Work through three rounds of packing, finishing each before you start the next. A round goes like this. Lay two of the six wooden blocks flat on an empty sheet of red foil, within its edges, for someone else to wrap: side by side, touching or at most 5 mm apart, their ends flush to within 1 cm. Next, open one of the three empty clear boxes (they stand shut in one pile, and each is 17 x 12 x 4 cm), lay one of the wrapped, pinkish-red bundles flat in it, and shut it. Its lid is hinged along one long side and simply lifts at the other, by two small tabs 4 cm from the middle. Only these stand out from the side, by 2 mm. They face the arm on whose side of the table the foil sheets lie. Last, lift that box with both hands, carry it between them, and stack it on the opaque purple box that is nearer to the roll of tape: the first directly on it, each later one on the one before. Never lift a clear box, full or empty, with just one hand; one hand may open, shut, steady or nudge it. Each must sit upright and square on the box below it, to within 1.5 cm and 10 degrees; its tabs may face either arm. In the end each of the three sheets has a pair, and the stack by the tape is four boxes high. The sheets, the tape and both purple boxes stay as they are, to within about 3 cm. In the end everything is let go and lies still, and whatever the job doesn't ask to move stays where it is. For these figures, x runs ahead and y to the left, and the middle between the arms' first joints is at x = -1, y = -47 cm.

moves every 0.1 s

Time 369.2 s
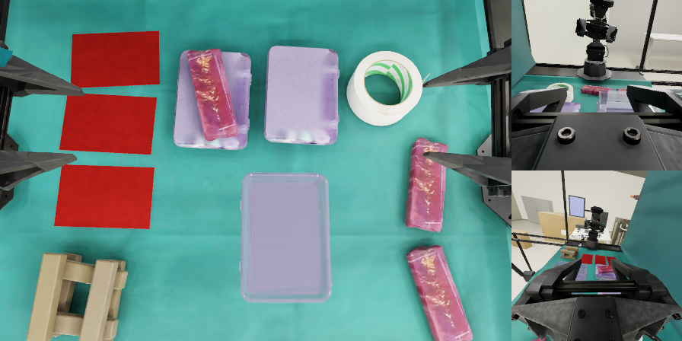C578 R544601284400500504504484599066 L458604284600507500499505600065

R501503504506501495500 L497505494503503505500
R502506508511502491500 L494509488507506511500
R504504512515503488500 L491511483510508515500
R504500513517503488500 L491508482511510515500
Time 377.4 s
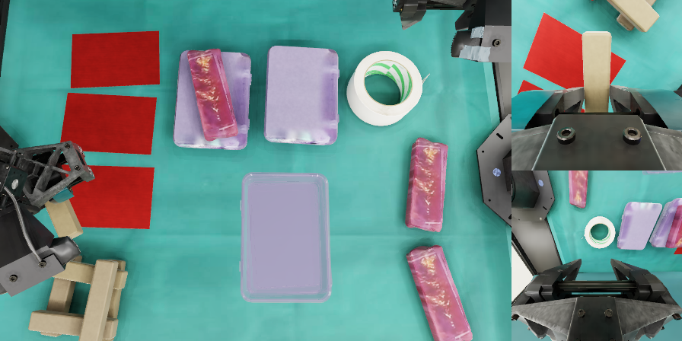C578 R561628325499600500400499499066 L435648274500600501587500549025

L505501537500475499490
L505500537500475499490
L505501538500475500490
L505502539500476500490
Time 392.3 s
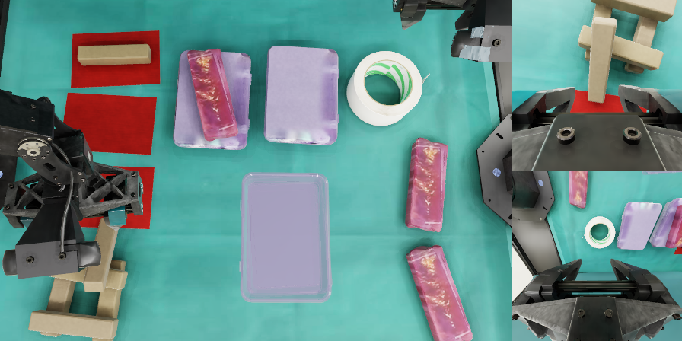C578 R561628325499600500400499499066 L448652262499592461599506511046

L500506496487502501500
L500507495484505501500
L499506497488503501500
L500505498488502501500
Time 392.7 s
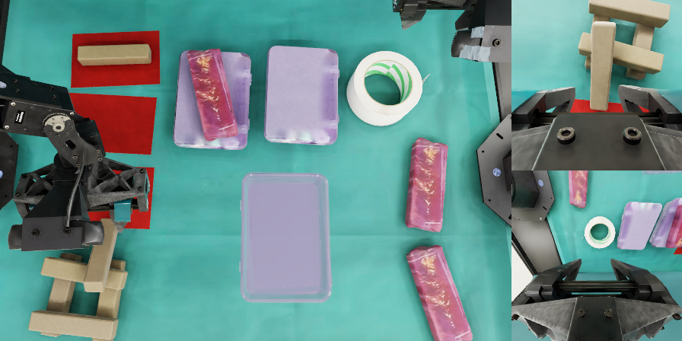C578 R561628325499600500400499499066 L449654261497586448600506506046

L500506496486505500500
L499505497489503500500
L499502497494501501500
L498501498497500501500
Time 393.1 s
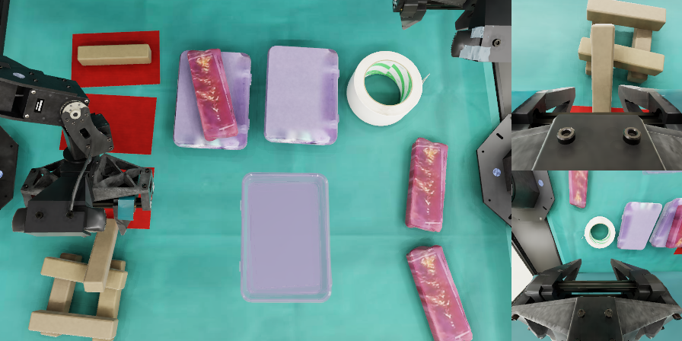C578 R561628325499600500400499499066 L449655261496580441600506502046

L497501498
L498501498
L498501498
L498501499
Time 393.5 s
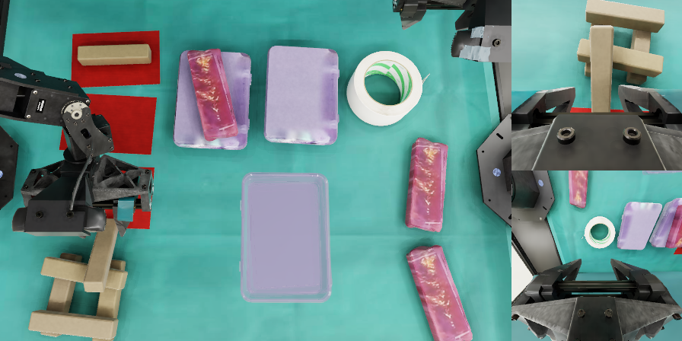C578 R561628325499600500400499499066 L449656260496580440600506501046

hold
hold
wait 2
L498504496500501501500
L497508492500502501500
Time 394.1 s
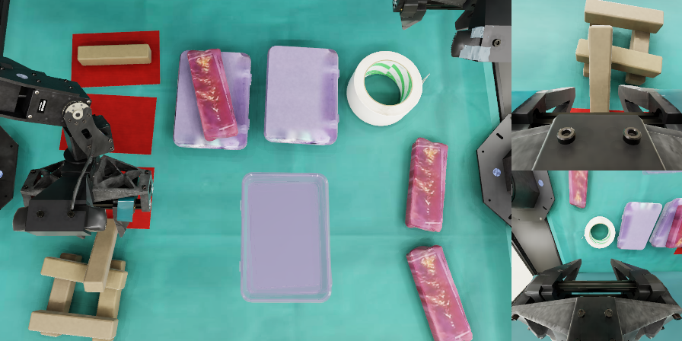C578 R561628325499600500400499499066 L449656260495579439600507501046

L497511488
L497513487
L498513487
L498513487
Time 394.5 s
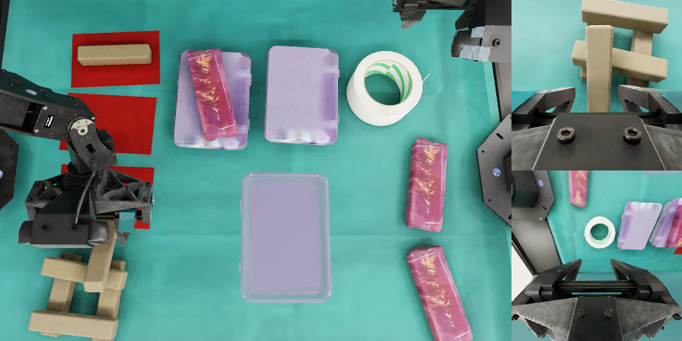C578 R561628325499600500400499499066 L448661256494579439600508501046

L498509491501502500468
L498504494501502500468
L499501497501501500480
L499500497500501500490
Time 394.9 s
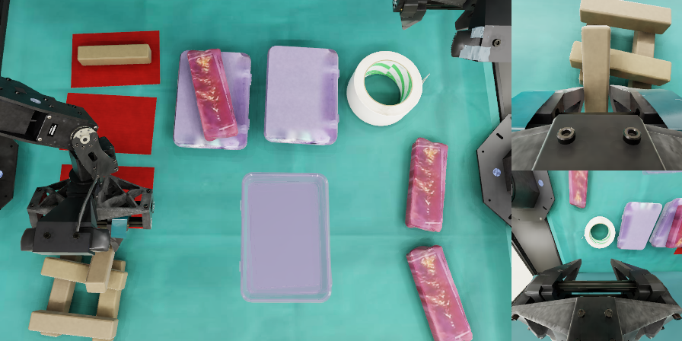C578 R561628325499600500400499499066 L448662255494579439600508500025

L499500497500501500490
L499500497500501500490
L499486503
L499471507
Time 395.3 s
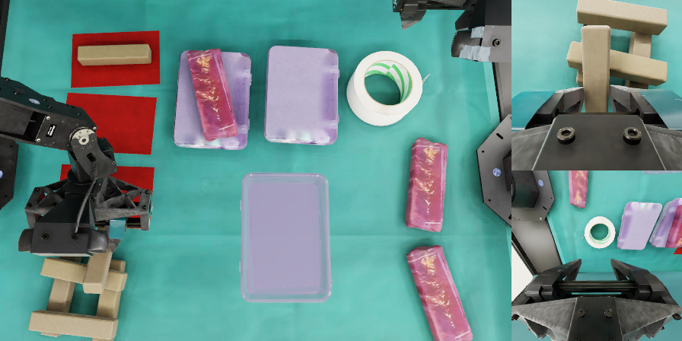C578 R561628325499600500400499499066 L446660255492579439600509499025

L500465520503494500490
L503466531506487500490
L505478536509482501490
L505489536509480502490
